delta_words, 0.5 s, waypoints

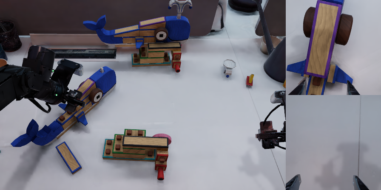R 341 540 333, -6 82 57, 100 0 10, 60. L -208 587 470, 23 86 46, 90 0 -44, 46. Camera 707, 1 77 64, 100 -1 0

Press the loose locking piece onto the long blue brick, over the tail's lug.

R tipaway 0 close 1 L left 9 near 94 ccw 34 open 1
